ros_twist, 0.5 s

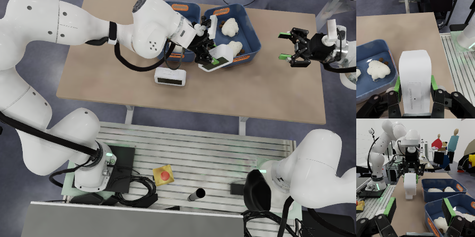R 418 -287 261, 2 100 1, 100 -2 0, 82. L 392 -72 200, -2 -77 -63, -100 2 0, 47. Camera -145 28 987, 32 2 -95, 10 -99 1

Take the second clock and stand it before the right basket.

right_twist: {linear: {x: 0.000, y: -0.003, z: -0.001}, angular: {x: 0.00, y: 0.00, z: 0.00}}
right_gripper: {position: 0.082}
left_twist: {linear: {x: -0.037, y: -0.039, z: -0.093}, angular: {x: 0.93, y: -0.02, z: 0.01}}
left_gripper: {position: 0.007}
